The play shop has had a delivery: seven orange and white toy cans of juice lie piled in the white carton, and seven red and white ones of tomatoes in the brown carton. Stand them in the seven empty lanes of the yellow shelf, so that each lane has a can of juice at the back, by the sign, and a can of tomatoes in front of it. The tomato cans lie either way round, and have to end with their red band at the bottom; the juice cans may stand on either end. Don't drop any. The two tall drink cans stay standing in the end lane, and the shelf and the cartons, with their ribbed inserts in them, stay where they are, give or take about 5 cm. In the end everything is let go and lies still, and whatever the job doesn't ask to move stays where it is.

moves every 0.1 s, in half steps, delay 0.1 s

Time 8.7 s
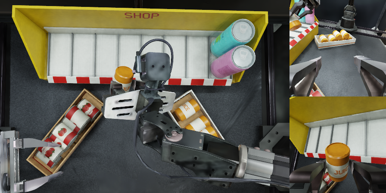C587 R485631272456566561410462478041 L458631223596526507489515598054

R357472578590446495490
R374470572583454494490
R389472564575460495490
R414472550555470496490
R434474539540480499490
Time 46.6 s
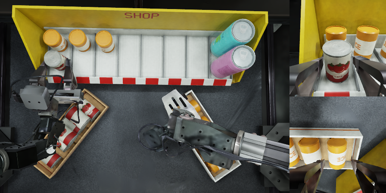C587 R538667249522597513556499417051 L448649285503525597400500503048

R503542503 L503488481502502501500
R505534504 L503486469
R505522504 L508470447
R505514504 L510460432500498497500
R504508501501504498477 L497462422484476497500
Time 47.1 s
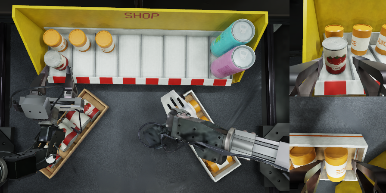C587 R538673249522597513556499417051 L449646276503525597400498504048

R504506501501504498477 L488468417471456497500
R503502503501502498487 L482482425449434489500
R503500503501502498488 L481494432436422483500
R502476501501502498488 L490504437425422471500
R496450502 L496508439420428465500
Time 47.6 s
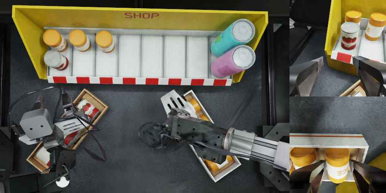C587 R539673249524596513555498417041 L446645259466559573408496460048

R493416499503504503490 L509506440419440451500
R487388500505504507490 L517504439421448439500
R475374508517516511490 L520504436426456430500
R464368515528526516490 L514504433429458425500
R448392535549544525490 L511502434439466426500
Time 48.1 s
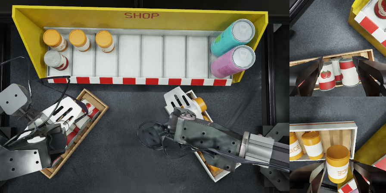C587 R537653251524595518546506411041 L447648245483598511429495430048

R435414550561556533490 L511500437447470427500
R422438565568560549490 L511502446464480444500
R417454574571562559490 L509506461476486460500
R416462579567556569490 L508524475488494480500
R421466580563552574490 L503540487494498492500
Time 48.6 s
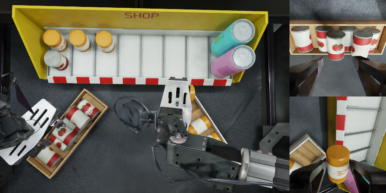C587 R523642266510582556489556418041 L448650234520597485437500422048

R426466582557546581490 L501536496
R432468584553540583490 L501530498
R435470584545530587490 L502518501
R437468588539524590490 L500510503
R440466588530516592490 L500504503
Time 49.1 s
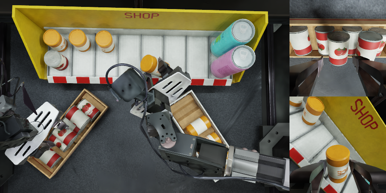C587 R508636283487555583426550455041 L448655233521596484438500422048

R438466584524508593490
R444468568519500581490
R450472554516494565490
R462480533511492543490
R472490518508492525490
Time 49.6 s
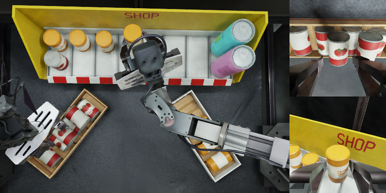C587 R497631297464530588408502462041 L448655233521596484438500422048

R485504508507494511490
R492518504506498505490
R497532503
R500540503
R499538502
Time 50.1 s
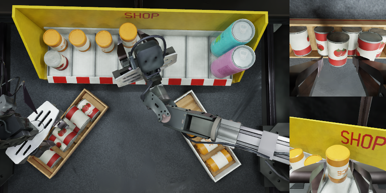C587 R495636298462527588408499460041 L448655233521596483438500422048

R497538500503498503490
R496526499
R496516499
R497504500
R499498502
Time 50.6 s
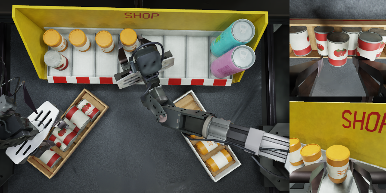C587 R495643298461526588408499460041 L448655233521596483438500422048

R499494502
R499492502
R499492502
R499492502
R500494500
R500494500
hold
